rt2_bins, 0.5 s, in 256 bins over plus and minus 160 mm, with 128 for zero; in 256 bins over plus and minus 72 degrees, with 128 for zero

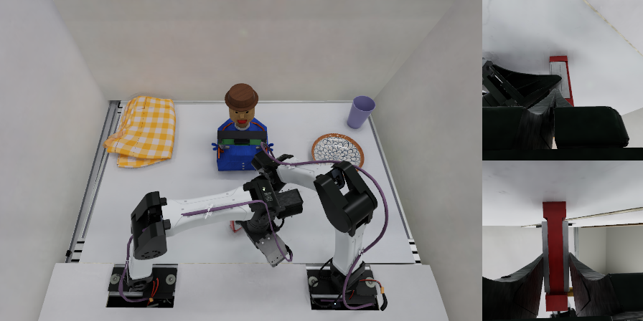R 182 8 69, -42 57 -70, -80 -59 0, 32. L 135 -19 127, -3 4 -100, -59 80 5, 0. Camera -139 -17 935, 53 2 -85, 1 -100 -2

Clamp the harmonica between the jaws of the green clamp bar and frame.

0 129 128 128 128 128 129 121 132 119 178 112 127 141 210
